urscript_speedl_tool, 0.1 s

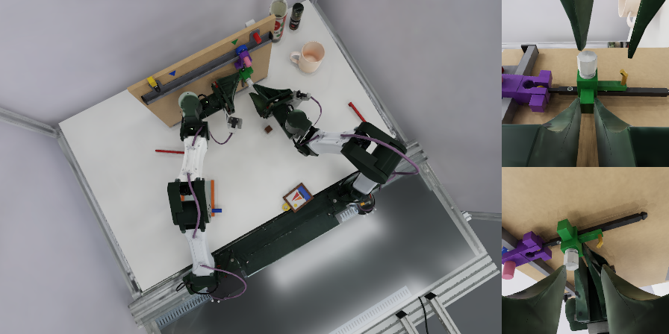R 23 798 349, -53 5 85, -27 94 -22, 39. L -39 779 381, 88 0 48, 0 100 0, 14. Camera 958, 1 99 12, 100 -1 0

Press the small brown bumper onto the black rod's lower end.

speedl(in_tool([-0.002, -0.002, 0.004, 0.03, 0.02, 0.00]), a=5) # right
rq_move(141) # right
speedl(in_tool([0.000, 0.000, 0.000, 0.00, 0.00, 0.00]), a=5) # left
rq_move(255) # left
